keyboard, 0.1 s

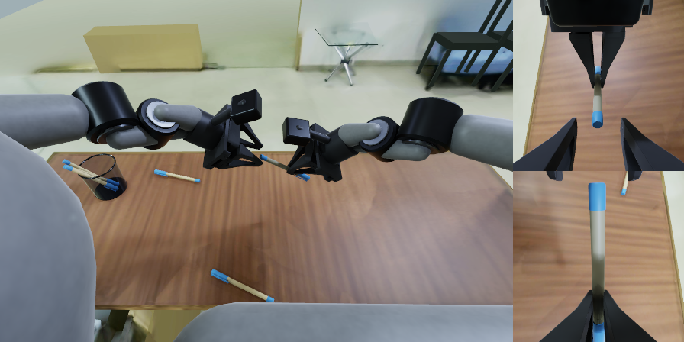R 75 376 373, -64 74 20, 1 -26 97, 8. L 0 320 357, 78 61 16, -1 26 -96, 36. Base. Camera 538, 0 72 70, 100 0 0

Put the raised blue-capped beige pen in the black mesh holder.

R> x8 L> d6 f5 w1
